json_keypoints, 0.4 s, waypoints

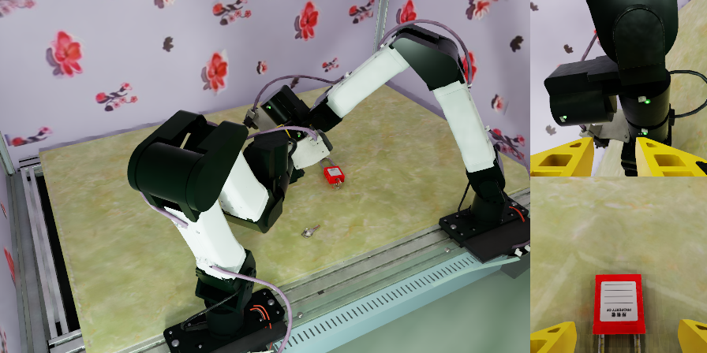R 411 41 44, 67 31 -67, 42 -91 1, 63. L 231 59 188, 77 -63 -1, -36 -42 -83, 26. Camera -492 481 693, 72 -37 -58, -46 -89 0
{"right": {"points": [330.2, 4.2, 124.8, 393.5, 78.6, 43.7, 428.8, 3.2, 44.8]}, "left": {"points": [138.7, 135.3, 188.9, 223.3, 49.6, 168.5, 239.6, 68.7, 206.6]}}

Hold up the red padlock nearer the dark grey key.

{"right": {"points": [333.8, 9.4, 125.0, 400.4, 86.7, 49.3, 435.9, 11.1, 49.4]}, "left": {"points": [138.8, 135.2, 189.2, 223.3, 49.4, 168.5, 239.8, 68.7, 207.0]}}
